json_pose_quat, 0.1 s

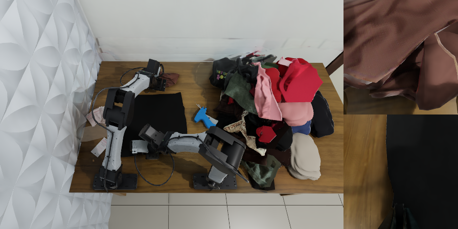R 138 106 37, 4 54 -84, 99 10 12, 9. L 538 71 40, 49 -6 -87, -17 -99 -3, 98. Camera -130 -20 935, 47 -1 -88, 0 -100 1
{"right": {"position": [0.138, 0.106, 0.037], "rotation": [0.169, -0.632, -0.721, -0.228], "gripper": 0.009}, "left": {"position": [0.538, 0.071, 0.040], "rotation": [0.008, 0.963, -0.084, 0.257], "gripper": 0.098}}

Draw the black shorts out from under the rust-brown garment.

{"right": {"position": [0.137, 0.105, 0.035], "rotation": [0.169, -0.633, -0.722, -0.224], "gripper": 0.000}, "left": {"position": [0.537, 0.071, 0.040]}}
